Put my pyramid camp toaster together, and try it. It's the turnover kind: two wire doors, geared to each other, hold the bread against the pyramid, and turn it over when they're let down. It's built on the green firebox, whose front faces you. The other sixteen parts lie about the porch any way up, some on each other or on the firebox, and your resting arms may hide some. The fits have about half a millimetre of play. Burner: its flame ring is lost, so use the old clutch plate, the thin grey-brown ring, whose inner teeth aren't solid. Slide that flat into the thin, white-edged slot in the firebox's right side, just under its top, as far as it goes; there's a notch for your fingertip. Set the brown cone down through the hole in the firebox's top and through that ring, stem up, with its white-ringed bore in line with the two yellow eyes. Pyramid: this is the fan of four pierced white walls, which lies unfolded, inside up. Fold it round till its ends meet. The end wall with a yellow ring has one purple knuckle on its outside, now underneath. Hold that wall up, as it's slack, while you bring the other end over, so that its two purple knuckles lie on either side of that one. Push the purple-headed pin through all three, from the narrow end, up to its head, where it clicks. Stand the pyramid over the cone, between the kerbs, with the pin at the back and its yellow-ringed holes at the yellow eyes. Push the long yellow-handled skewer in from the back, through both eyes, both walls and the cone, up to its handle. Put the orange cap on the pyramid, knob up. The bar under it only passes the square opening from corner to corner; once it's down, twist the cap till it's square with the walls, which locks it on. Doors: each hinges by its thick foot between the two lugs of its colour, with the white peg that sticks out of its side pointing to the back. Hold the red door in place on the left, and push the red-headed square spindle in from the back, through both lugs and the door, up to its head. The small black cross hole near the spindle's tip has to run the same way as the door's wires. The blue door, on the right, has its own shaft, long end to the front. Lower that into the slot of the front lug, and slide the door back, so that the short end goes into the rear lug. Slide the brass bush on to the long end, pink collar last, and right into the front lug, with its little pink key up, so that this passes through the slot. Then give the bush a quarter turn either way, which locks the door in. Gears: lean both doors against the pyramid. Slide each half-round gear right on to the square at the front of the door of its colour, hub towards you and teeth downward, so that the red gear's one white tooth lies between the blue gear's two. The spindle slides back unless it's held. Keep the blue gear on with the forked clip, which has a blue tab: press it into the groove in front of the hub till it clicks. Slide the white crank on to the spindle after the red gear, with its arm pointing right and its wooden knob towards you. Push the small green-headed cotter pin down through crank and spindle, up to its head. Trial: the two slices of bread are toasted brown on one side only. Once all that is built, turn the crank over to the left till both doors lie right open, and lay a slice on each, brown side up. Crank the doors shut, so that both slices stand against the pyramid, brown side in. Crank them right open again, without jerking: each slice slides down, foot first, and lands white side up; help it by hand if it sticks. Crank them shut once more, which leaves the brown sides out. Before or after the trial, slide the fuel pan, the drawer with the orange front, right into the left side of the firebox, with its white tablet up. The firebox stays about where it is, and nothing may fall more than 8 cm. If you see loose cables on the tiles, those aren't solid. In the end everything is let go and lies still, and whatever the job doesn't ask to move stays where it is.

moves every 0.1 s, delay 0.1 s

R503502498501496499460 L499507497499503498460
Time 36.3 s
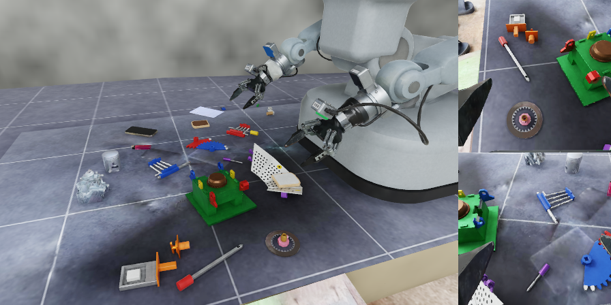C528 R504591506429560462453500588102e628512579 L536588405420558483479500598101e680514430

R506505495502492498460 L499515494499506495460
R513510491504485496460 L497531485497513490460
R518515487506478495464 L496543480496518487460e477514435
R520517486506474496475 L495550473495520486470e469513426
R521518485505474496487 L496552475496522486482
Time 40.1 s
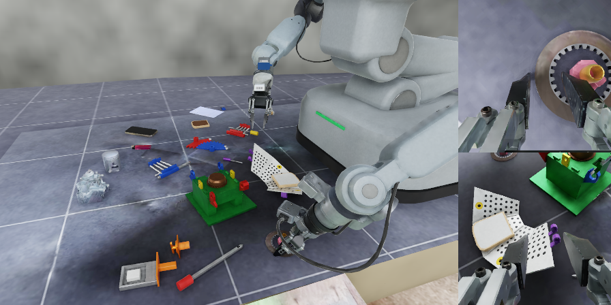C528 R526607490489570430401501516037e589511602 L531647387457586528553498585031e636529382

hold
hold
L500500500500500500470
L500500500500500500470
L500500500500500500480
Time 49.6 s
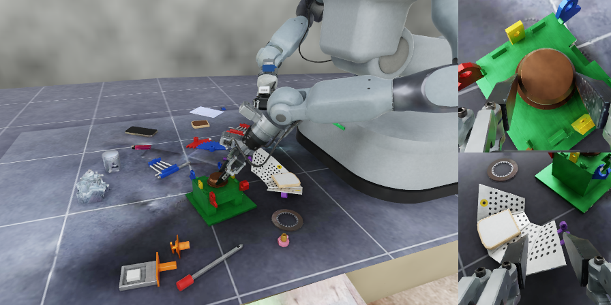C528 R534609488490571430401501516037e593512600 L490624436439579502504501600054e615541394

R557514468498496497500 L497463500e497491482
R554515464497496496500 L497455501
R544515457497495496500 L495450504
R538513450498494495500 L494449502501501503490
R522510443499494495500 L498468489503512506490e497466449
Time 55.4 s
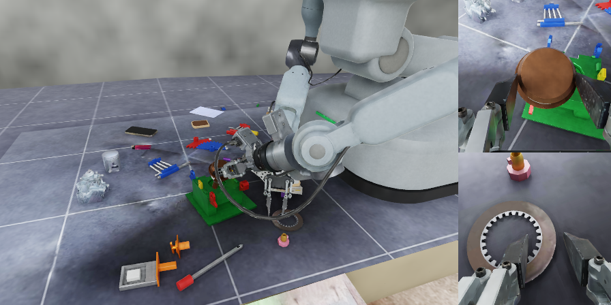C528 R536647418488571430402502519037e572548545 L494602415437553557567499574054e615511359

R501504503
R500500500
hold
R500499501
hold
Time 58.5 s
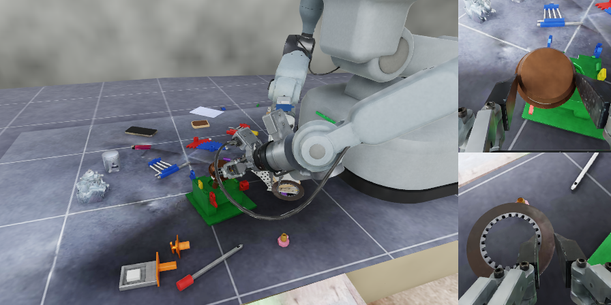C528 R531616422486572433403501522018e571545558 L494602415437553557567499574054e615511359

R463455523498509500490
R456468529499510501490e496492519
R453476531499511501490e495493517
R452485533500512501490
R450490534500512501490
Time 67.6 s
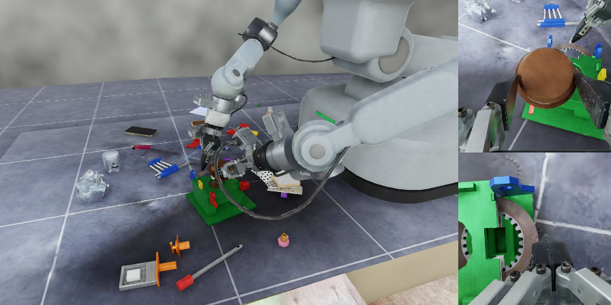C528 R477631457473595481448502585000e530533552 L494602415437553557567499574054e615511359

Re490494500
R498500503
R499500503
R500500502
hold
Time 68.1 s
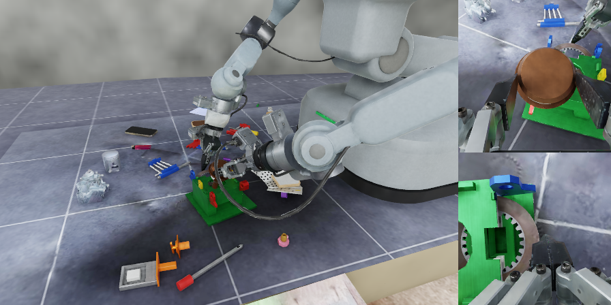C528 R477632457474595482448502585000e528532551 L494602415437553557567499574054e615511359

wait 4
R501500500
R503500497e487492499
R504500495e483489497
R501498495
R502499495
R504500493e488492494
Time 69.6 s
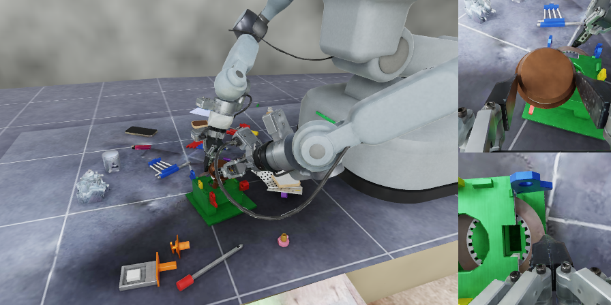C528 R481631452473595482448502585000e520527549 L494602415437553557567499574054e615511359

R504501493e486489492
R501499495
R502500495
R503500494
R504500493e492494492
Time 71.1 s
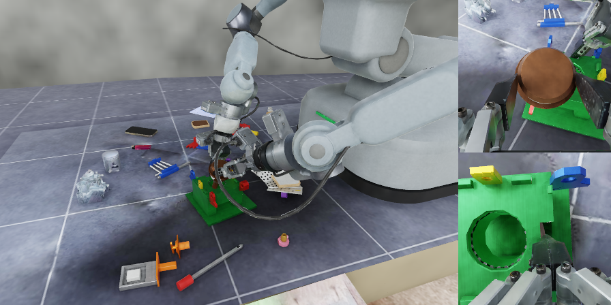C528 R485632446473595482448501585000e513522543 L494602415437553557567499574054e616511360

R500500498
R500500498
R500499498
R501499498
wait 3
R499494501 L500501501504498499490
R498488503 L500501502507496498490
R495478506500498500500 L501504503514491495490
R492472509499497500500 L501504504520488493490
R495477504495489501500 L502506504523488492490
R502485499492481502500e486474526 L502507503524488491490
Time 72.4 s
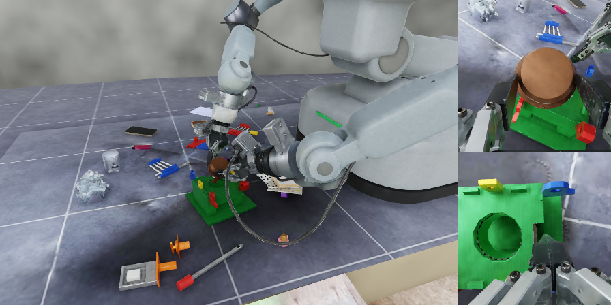C528 R483622447475594476441505581000e511517549 L494602418432541561554471579054e617516363

R507490500491476503532e486471527 L502507502524489491490
R505489500490475505532 L502507503524489491490
R505490501489475507526 L502507502525490491490
R507491501489476507508 L503507503526492491490
R507491501489477508500 L502508502526493490490
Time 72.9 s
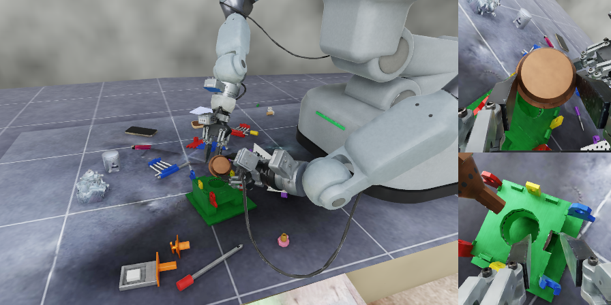C528 R487616445483584449411510545031e506506560 L494602420426522563533430563054e617525371

R505490500488477510500 L502507502526493490490e498522524
R505492501488478511500 L502507502524494491490e497520524
R504493503488480511500 L502506502523495492490
R503493503487481512500 L501506501518497493490
R502493503487481514500 L501505500514498495490
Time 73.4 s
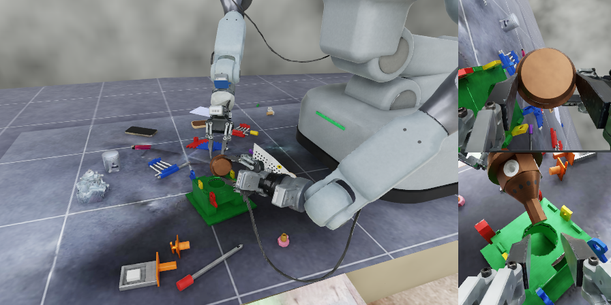C528 R491609442494565424400497505031e506501567 L494605422422507562517406530054e614533380

R501495503488483514500 L499502499509498497490
R502496503488486512500e507509503 L499501499505499498490
R501498503491490510500e507510502
R499500503493493508500
R497499501495496505500
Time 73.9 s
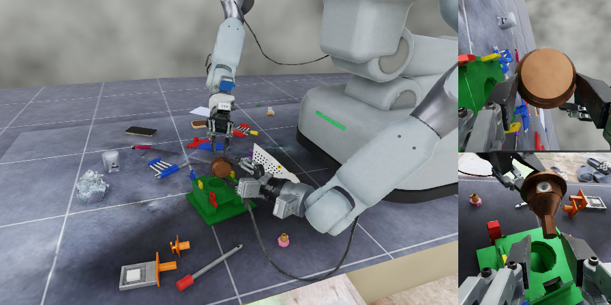C528 R494606442503548412405475483031e508503568 L494605422421504562513404523054e613535383

R496500502497498503500
R497501502
R497501502
R498501501
R498501501
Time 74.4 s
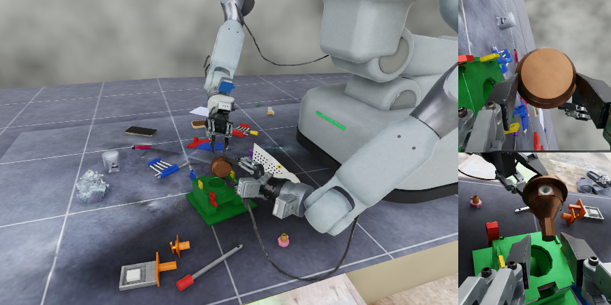C528 R493606442504546411406472481031e508504567 L494605422421503562513403522054e612535383

R498501501
R498501501
R498501502
R498501502
R498500501
R498500501
R498500501
R498500501
R498500501
R499500501
R499501501
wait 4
R499503495
R498505490501499499500
R498505489
R497505492
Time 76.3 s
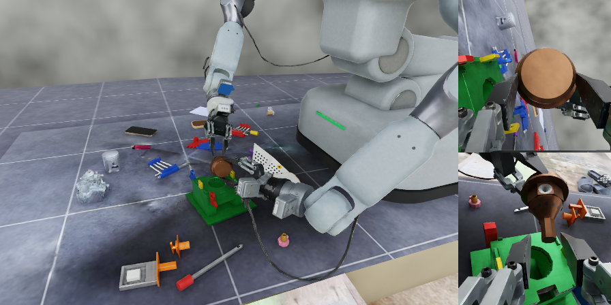C528 R493607439505546411406473481031e508505564 L494605422421503562513403522054e612535383

R498504494
R500504494
R501504495
R500504495
R500504494
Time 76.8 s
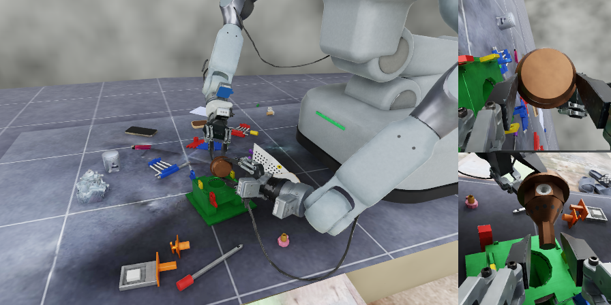C528 R492609436505546412406473480031e507507561 L494605422421503562513403522054e612535383

R500502496500500499469
R500501499500500499469
R500501501500500500479e503503503
R500501500500500500485e503503503
R500500500501500500485
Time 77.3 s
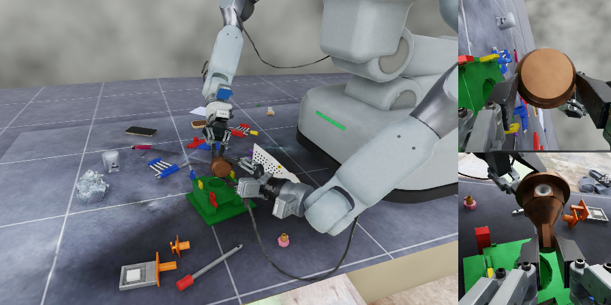C528 R492610435505546411406473481016e508508560 L494605422421503562513403522054e612535383

R500500501501500500485
hold
hold
hold
hold
L500500500500500500515
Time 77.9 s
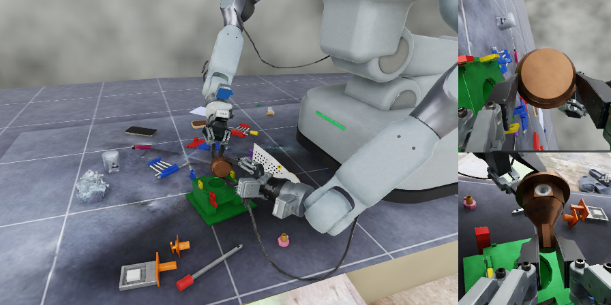C528 R492609435505546412406474481016e508508561 L494605422421503562513403522054e612535383

L500501500500500500515
L500501500500500500513
R500499498 L501502500500500500505
R500498498 L502503499
R501498498 L501504499
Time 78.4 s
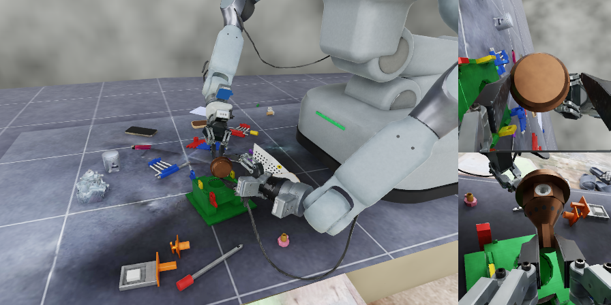C528 R492610436505547412406474480016e508508561 L494604422421502562515403521068e612535383

R500498498 L501504500
R500498498 L501504500
R500498498 L502504500
R500498498 L502504500
R500498498 L502504500
R500499498 L502504500
R500499498 L502504500
L502504500
L501503500
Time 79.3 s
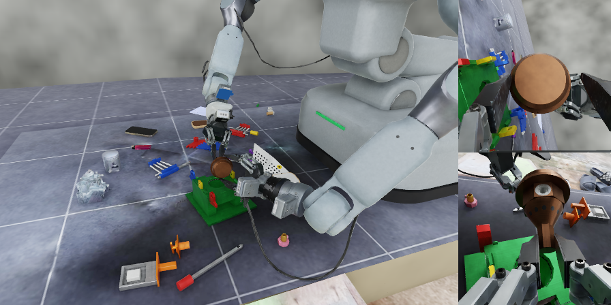C528 R492610436505547412406474480016e508508561 L494604422421502562514403521068e612535383

L501502500
L501502501
L501502501
hold
L506501496
L512501492
L522501482
L527500477499499500500
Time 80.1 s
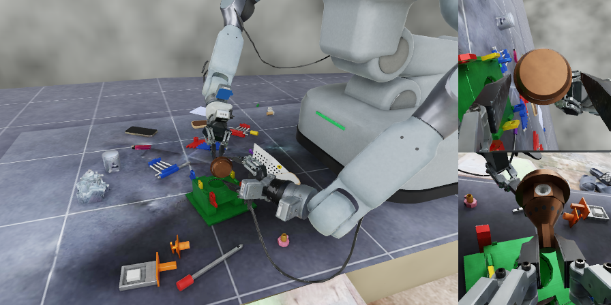C528 R492610435505547412406474480016e508508561 L498605419422502562514403521068e614534382

L512505474493496499500
L496509476488493499500
R500497500501499504490 L481510476482491500500
R500495500502498508490 L477514474478490499500
R501491500505496515490 L474514472476490499464
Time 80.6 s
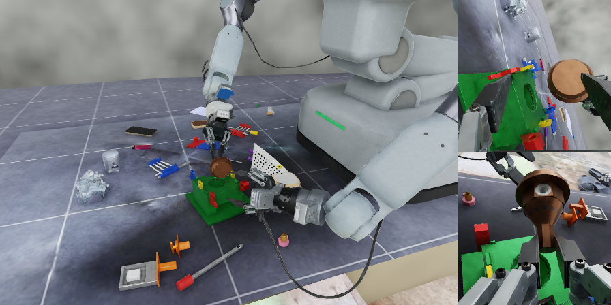C528 R492609435503548413407468479016e507507561 L496612405414520548507412548068e620530378

R501489500507495521490 L473514472476491498464
R503486498507493524490 L473514472476492496474
R505488498508492524490e496489507 L472511471475492496492e496501501
R504489498510491525490e496490504 L471506473475494495500e493502501
R502489498510491525490 L470503473476494494500
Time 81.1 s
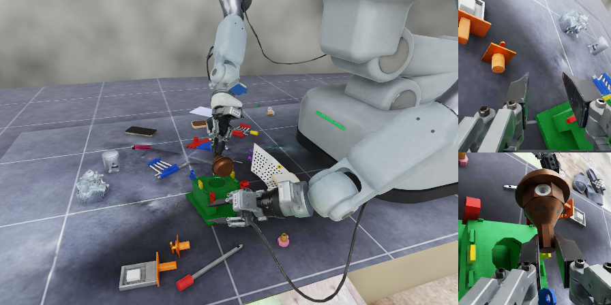C528 R491606437490560421432438461016e504500563 L484622389413545520490444582033e618529376

R502490497511491524490 L469503472476495493500
R504494498512490524490 L470506474476496492500
R505495498513488523490 L473512478478497491500
R503497499514488523490 L475517478480497491500
R501498499515488523490 L482520481485498492500
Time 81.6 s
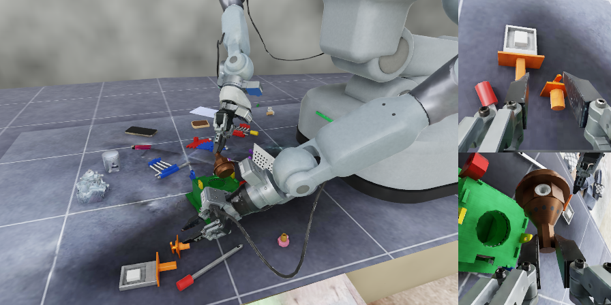C528 R490604436474569432473427437016e499495557 L470628374421560490477485596033e607531378

R502499499516488522490 L487520485488498494500
R501500500517488521490e488490469 L493516487492499495500
R500500500517487521490e490491467 L495511494496500497500
R500502500518487520490 L498504494
R500503500519487519490 L500502498
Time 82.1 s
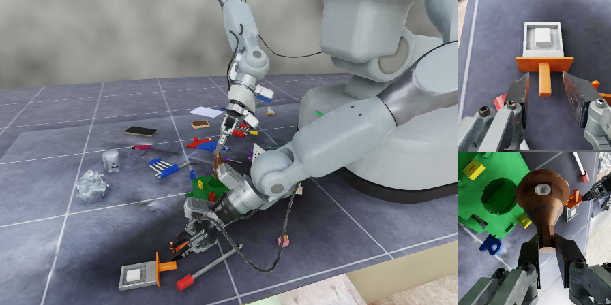C528 R491605436461575447514448416016e494489539 L466634369425564482475498597033e598533381

R498503500519487518490e495491458
R496505501519487518490e500497463
R496507502518489515490
R498507501516489513490
R494504501513492511490e504504480
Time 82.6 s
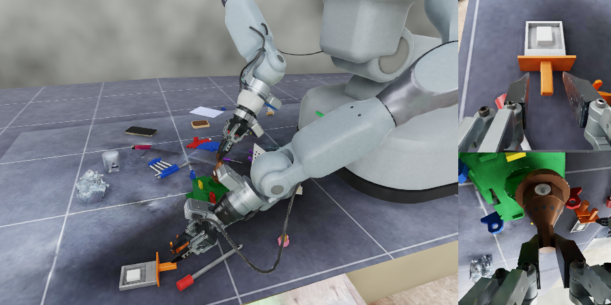C528 R491608436450577462544485412016e492486519 L466634369425564482475498597033e597533382

R493504502511494509490e504511492
R496504501507497505490
R498502500504498503490
R497500500502499502490e501508506
R496500502e501508509
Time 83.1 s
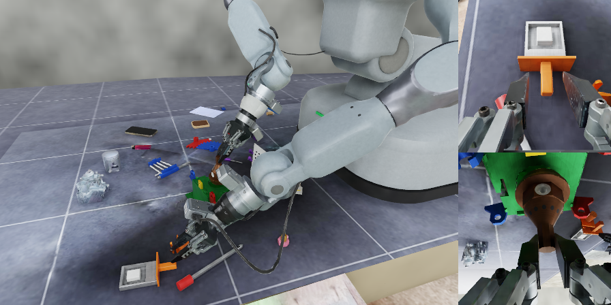C528 R491609436446577467552500415016e494487513 L466634369425564482475498597033e597533382

R496500502
R497499501
R496499501
R496499501
R496499501
R497499501
R497499502
R497499501
R497499501
R498499501
R498499501
R498499501
R497499501
R497499501
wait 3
R498499500
R497499500499501500490
R498502500e503515517
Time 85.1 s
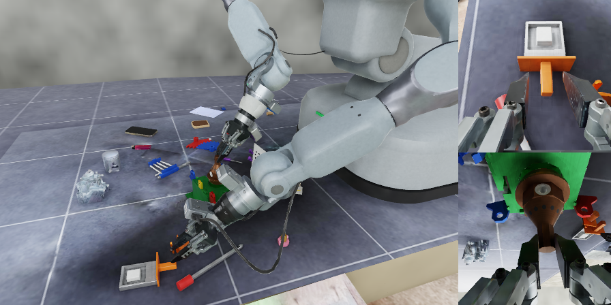C528 R489609437445577467551500414016e494490516 L466634369425564482475498597033e597533382

R499506500e505522521
R502509502
R502507500
R500504499e505515512
R501505498e506517515
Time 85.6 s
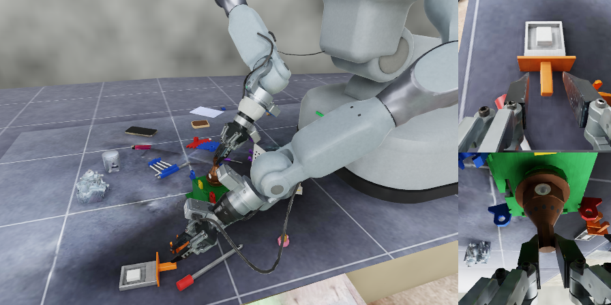C528 R489611436445576466552500414016e496495521 L466634369425564482475498597033e597533382

R501507502
R501507500
R500507500
R500508500e507514509
R500507500e507515511
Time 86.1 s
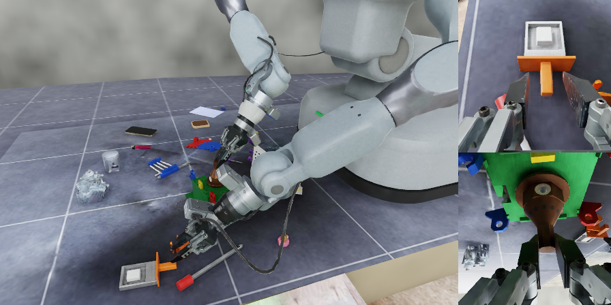C528 R489614436445577467551500414016e498500524 L466634369425564482475498597033e597533382

R500504501
R500502501
R500502501
R500502501
R500502501
R500502501
R500502501
R500502501
R500502501500500500514
R500501500500500500510
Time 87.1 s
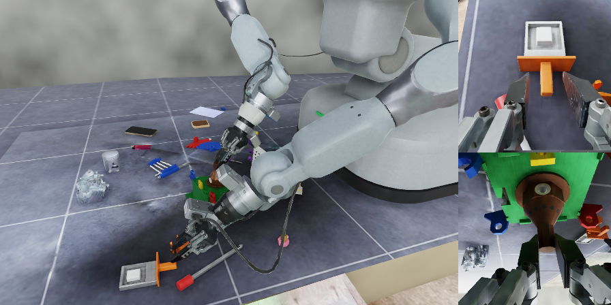C528 R489615436445577467551499414017e499503527 L466634369425564482475498597033e597533382

R500501501500500500508
hold
hold
R502501500
R502501500
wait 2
L499509501
L498516502
L500518501499500499500
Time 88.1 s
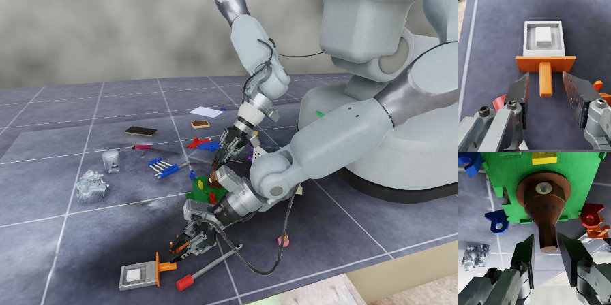C528 R489615436445576467551499414025e499503527 L465637370425563482475498597033e596533383

L501514498
L501508497
L498506498
L495505498
L494505498
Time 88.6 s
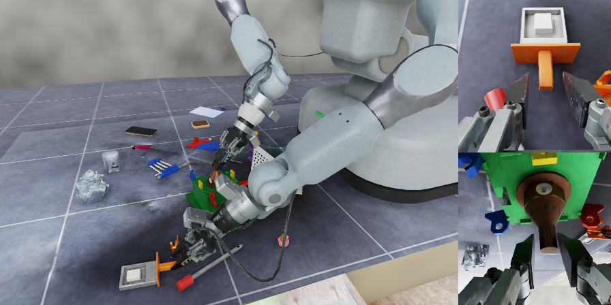C528 R489615436445576467551499414025e499503527 L465642370425564482475499597033e592535386

L497503497
L497504497
L495504498
L496504499
L499502498500500500467
